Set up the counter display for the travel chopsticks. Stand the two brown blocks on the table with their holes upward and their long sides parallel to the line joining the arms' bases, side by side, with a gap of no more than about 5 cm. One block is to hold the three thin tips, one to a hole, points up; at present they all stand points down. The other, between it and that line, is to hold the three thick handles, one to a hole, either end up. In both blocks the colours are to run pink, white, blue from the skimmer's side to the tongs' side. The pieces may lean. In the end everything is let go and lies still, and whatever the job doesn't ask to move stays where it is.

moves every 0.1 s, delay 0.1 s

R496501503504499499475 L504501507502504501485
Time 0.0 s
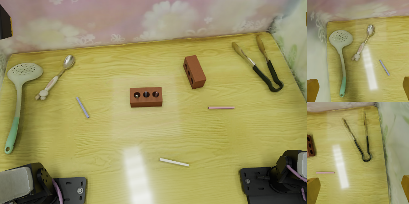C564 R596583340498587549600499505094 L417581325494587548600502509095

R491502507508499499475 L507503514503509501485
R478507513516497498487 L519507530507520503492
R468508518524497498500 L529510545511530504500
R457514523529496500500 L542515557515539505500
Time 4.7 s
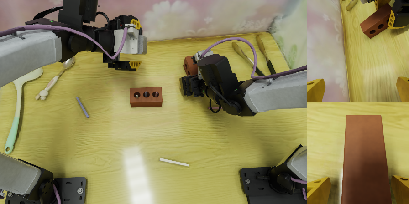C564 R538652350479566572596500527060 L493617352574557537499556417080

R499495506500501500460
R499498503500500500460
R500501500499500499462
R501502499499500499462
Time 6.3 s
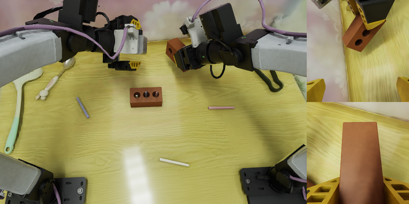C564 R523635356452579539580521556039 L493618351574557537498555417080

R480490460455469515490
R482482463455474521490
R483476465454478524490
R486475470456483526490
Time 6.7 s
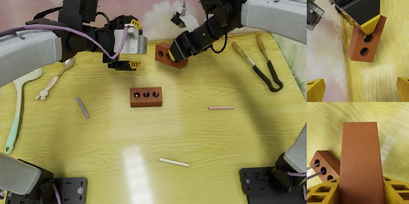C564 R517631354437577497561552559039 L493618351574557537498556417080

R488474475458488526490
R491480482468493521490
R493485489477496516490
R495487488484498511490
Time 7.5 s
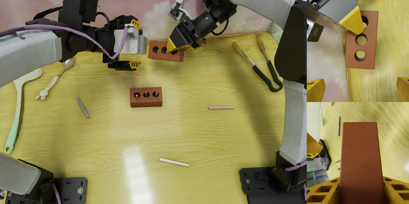C564 R514628355425558470544579544039 L493618351574557537498556417080

R497492490493499505490
R497494492494500505490
R498496494495500504490
R499498496497500502490
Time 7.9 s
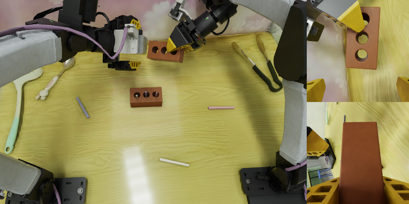C564 R514626353423554467540582540039 L493618351574557537498556417080

R500500497
R500502499
R501503499
R501503500
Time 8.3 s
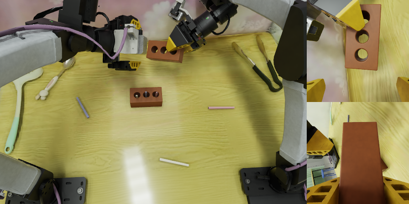C564 R513625352422553466539583539039 L493618351574557537498556417080

R501503500
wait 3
L503503500499500500500
L505505501498501500500
L512512503497502501500
L518519505495504501500
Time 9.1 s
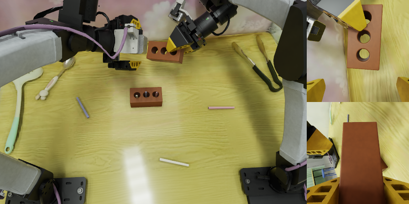C564 R514625352422553466539584538039 L494618352574557536498556417080

L523525506494505502500
L525526507494505502500
L523521507495504501500
L520518506496504501500
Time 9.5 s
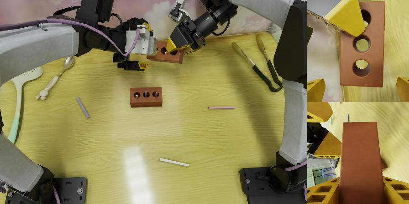C564 R514626352422553466539584538039 L501625355574560529492551414080

L514514505497503501500
L511511503498502501500
L507508500
L504507498
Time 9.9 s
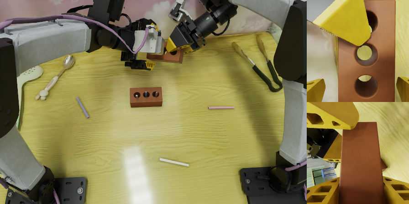C564 R514626352422553466539583539039 L505627357575561527490550414080

L502507498
L502507498
L502507498498500500460
L502507498498500500460
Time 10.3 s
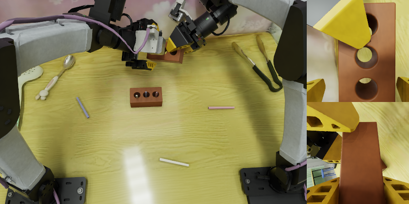C564 R514626352422553466540583539039 L505627357575561527490550414062

L501507498498500500460
R499499498 L501503500499500500460
R499499498 L501503500499500500460
R499499498 L501503500499500500460
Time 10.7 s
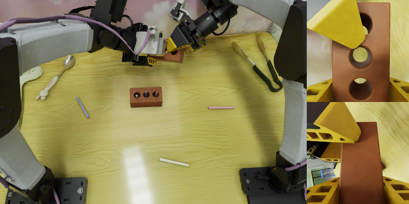C564 R514626353422553466540583539039 L505628356574562526490549413053

R499498498499500500528 L501502500
R499498498499500500528
R499498498499500500525
R499498499 L499498499
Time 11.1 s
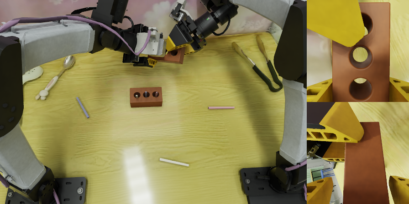C564 R514626353422553466540583539065 L505630356574562525490548413053

R499498499 L500496500
R499498500 L500496499
R503495502501501501500 L500496500
R508492504502503501500 L500496500
R520484510503506502500 L500496500
R530475515505510502500 L500495500
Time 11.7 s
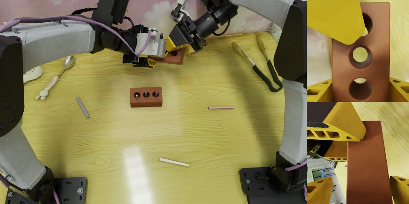C564 R515627352423553466541583537065 L505630356574563525490547412053

R535467523508516503500 L499497500
R533462525509519503500 L498498500500499500490
R516467524507523503500 L491505498494495504490
R502475524504525503500 L483513497489491507490
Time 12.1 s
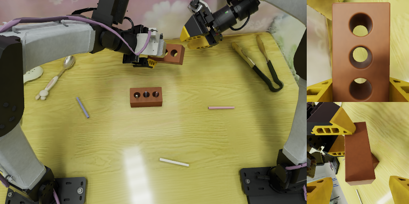C564 R526619358417553482547583531065 L505630356573563525490546412053

R493480519500527505464 L472522493481486513490
R488479518499528507464 L464528491476482517490
R486474513499528510481 L459531490474480519490
R486468512499528513500 L456536488473480520490
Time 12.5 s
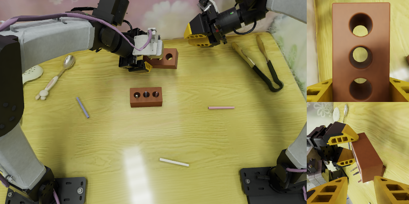C564 R524618357414551498550586510030 L498635354562576521498529404053

R488462509499527516500 L463540488476484518490
R490457506499526519500 L471540489479488515490
R492454499498524523500 L482535493485493510490
R494450494497522525500 L489529497490497506490
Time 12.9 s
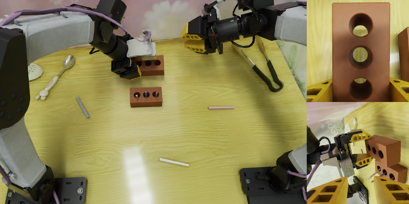C564 R522614353410541514539591489030 L490644351548587513508510401053

R497446487497519528500 L492522500494498503490
R500443482497517531500 L494517500495499502490
R503445478497514531500 L495511501497499502490
R505447476497511530500 L495509501497499502490
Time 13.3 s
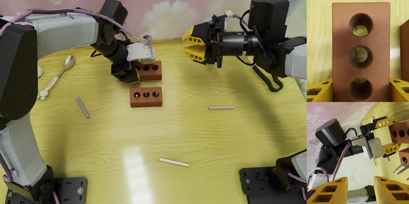C564 R521607343406523525515594471030 L489648351546588510508507401053

R505457483501508522500 L495508500497499502490
R505468488504506515500 L495509499497499501490
R503474496506505510500 L495510498497499502490
R503479501507504507500 L495509498497499501490
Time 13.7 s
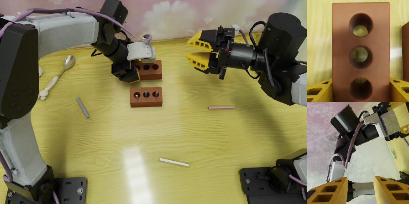C564 R522602336404511527500593463030 L489649351546588510509506401053

R502481504508504505500 L496506498
R503482504509504504500 L498503498
R503483504509504504500 L499501498
R503483504509504503500 L500501498
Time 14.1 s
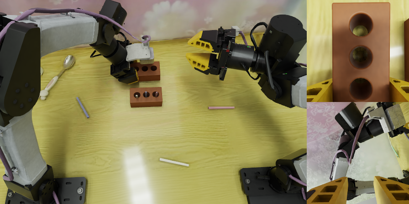C564 R522601336404509528498593463030 L488650351545589509510505401053

R502485503508503503500
R502487502507502502500 L500501498
R501493502505502502500
R501497501
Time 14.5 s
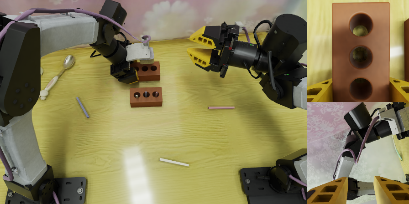C564 R523597337405505531495595470030 L488650351545589509510505401053

hold
hold
hold
hold
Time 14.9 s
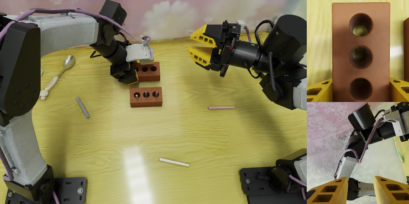C564 R523597337405504532494596471030 L488650351545589508510504401053

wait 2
L501502500
L501505500499501501490
L501508500
L501510501498501501490
L501508501
L502507502499501501490
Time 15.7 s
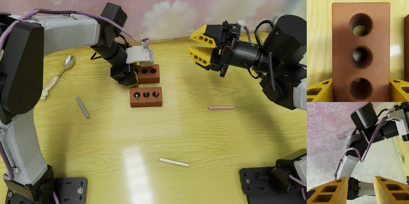C564 R523597337405504532494596471030 L488653350544590506510502400053

L502509502
L501509502498500501490
L500500500500500500490
hold
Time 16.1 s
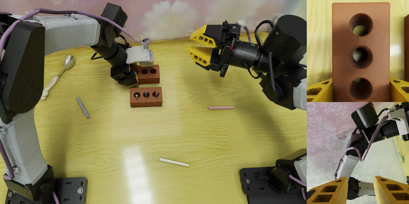C564 R523597337405504532494596471030 L488653350544590506509502400053

hold
hold
L500500500500500500514
L500501500500500500509
L500501500500500500508
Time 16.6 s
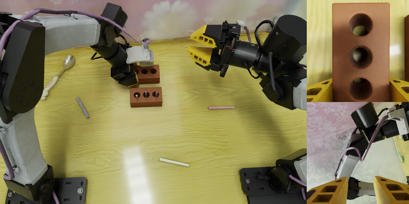C564 R523597337405504532494595471030 L488653350544590506509502400062

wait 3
L500497501
L500495501501500499500
L500488501503500499500
L500481501505500498500
L501470501508500497500
L501458503511500496500
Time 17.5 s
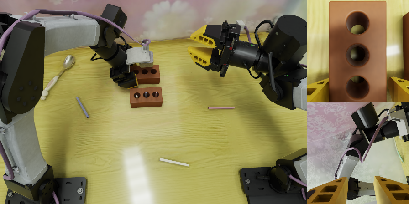C564 R523597337405504532494595471030 L487652349544590506509502400062

L502448504514500495500
L503444503515500496500
L504444493517498499500
L504444484518496503500
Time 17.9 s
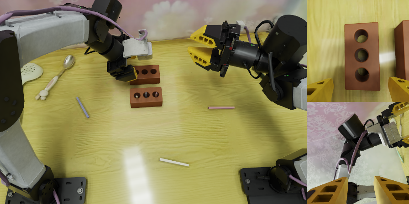C564 R523597337405504532494595471030 L487637350548586518510515402062

L503452468519493510469
L502458460521490514469
L496480455519488519483
L491497456517487521500
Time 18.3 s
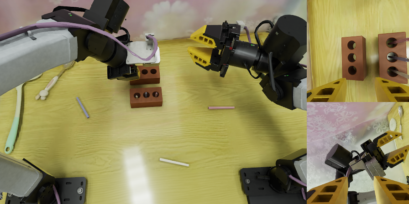C564 R523597337405504532494595471030 L491624334540585534508534406031

L488514468511488520500
L487521478507490517500
L489516493504492511500
L492510501503494507500
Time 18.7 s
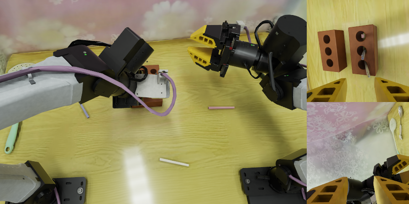C564 R523597337405504532494595471030 L491631322523589539504539408031

L496503506503496503500
L498501505502497502500
L499498504503497501500
L499497504503498501500
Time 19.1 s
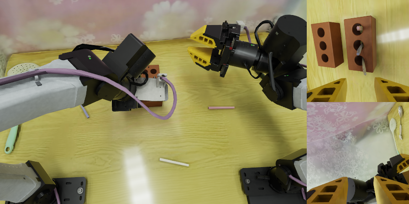C564 R523597337405504532494595471030 L490632322520590539505539408031

L499497504503498501500
L499497504503498501500
L499497504502498501500
L500497503
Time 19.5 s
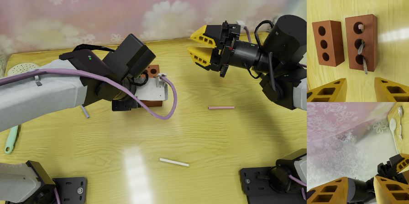C564 R523597337405504532494595471030 L489632323519589541506540409031

L501498502
L501498502
L502498502
L502497501
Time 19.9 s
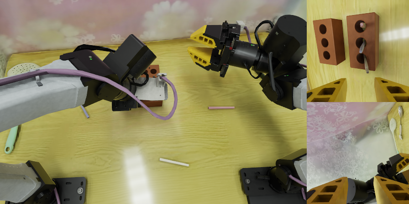C564 R523597337405504532494595471030 L489632323518589541506541409031

L502497501
L501497501
hold
hold
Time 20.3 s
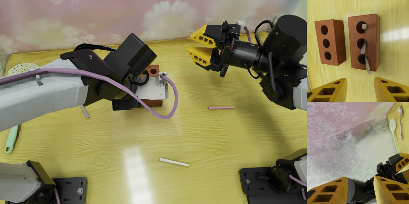C564 R523597337405504532494595471030 L489631323518589541506541409031

hold
L501501499
L501503499
L502508499498501502500
L502513499497501503500
L502518501496500504500
L501519502495500505500
L501518505496499504500
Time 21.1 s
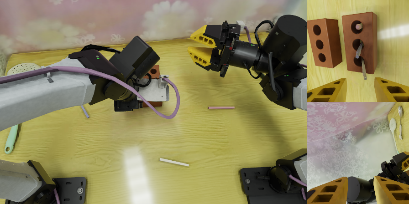C564 R523597337405504532494595471030 L490636323514592538504537407031

L500518506496499504500
L499515505496499504500
L499512505497499503500
L499507504
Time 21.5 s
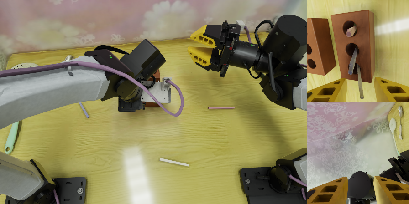C564 R523597337405504532494595471030 L491641324510594534503534406031

L497504502
L497503501
L497502501
L497502501
L497502502
L497502501500499500469
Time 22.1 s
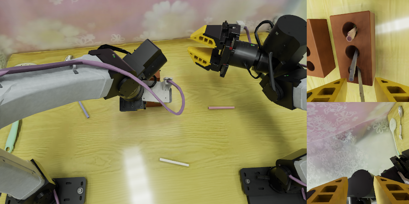C564 R523597337405504532494595471030 L491641325510594534503533406031

L498502500500500500469
L499502500500500500488
L499502499
L499502499
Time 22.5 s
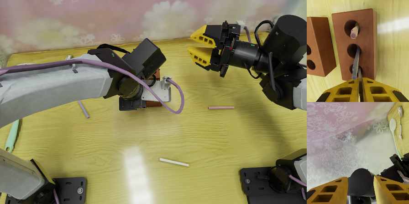C564 R523597337405504532494595471030 L490641325510593534504534406004

L499502499
L499499498
L498497497501500499497
L497489495502501497497
L496482493504501496497
L496474492506501494497
L496468492508501492497
L496466491508501491497
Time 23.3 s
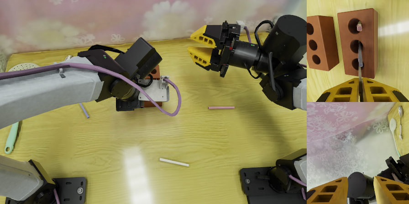C564 R523597337405504532494595471030 L489636324514591539506538408004

L495465491509501491497
L496463492509501490497
L495462492510501489497
L503464497508499483497
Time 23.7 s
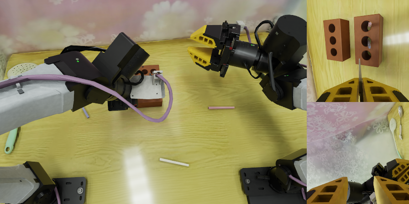C564 R523597337405504532494595471030 L487624322524585548510547412004

L511467501506497478497
L526471510501494467497
L535473517498492457497
L538471521495492451497
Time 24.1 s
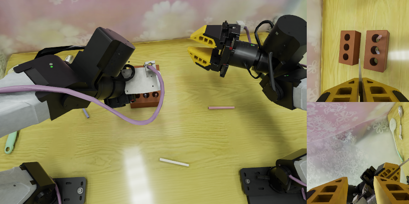C564 R523597337405504532494595471030 L490618324539576552527545415004

L540466521495494448497
L537457519495497446497
L534453516495500446497
L526450511495505446497
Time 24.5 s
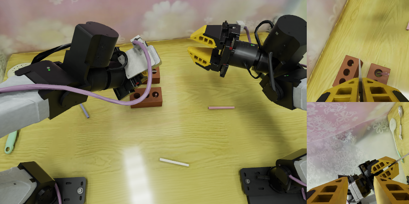C564 R523597337405504532494595471030 L497614331564555553551520417004

L521445506495509447497
L512442496497515449497
L506438487498519451497
L502444479500523458497
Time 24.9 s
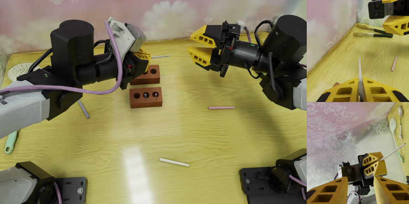C564 R523597337405504532494595471030 L499606334585524548551488415004

L500449475501524465497
L506463480502521476497
L511475486501517485497
L512484492502512492497
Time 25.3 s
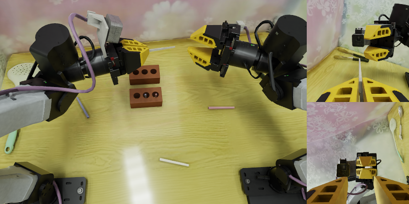C564 R523597337405504532494595471030 L500598331594501533532472409004

L510489497502507496497
L507486498505504497497
L505484498506503498497
L504485498505503498497
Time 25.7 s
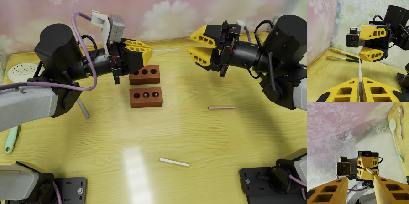C564 R523597337405504532494595471030 L501599331595501530528469409004

L504486497505503498497
L504487497505502498497
L504488497504502498497
L504489498504502498497
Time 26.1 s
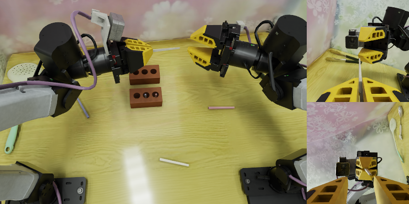C564 R523597337405504532494595471030 L502598331596500529528470409004

L503490498504502499497
L501494498
L500498499
hold
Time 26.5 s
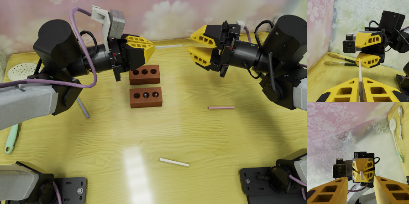C564 R523597337405504532494595471030 L502596331596498527526472407004

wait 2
R497500499500499500500
R494500498500498499500
R488500496499496499500
R482499496499494499500
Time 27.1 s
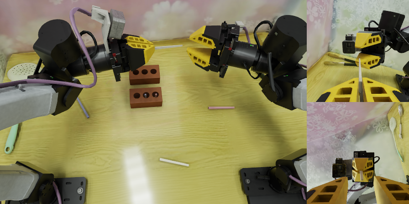C564 R521598336405505530495595470030 L502596331596498527525473407004

R478498497500493500500
R476496498500493500500
R478495499501494500500
R480492500502494501500
